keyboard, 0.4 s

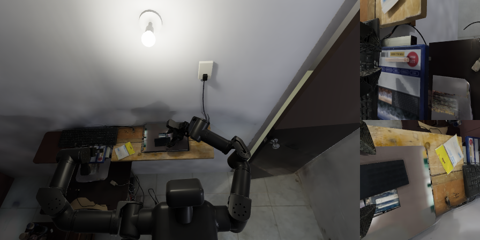R -123 1141 611, -66 74 9, 13 0 99, 82. L -584 1162 544, -3 87 50, -100 -1 -5, 29. Camera 1206, -2 83 56, 100 2 0

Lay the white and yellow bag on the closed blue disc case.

L> d37 r20 w31 i4 e1
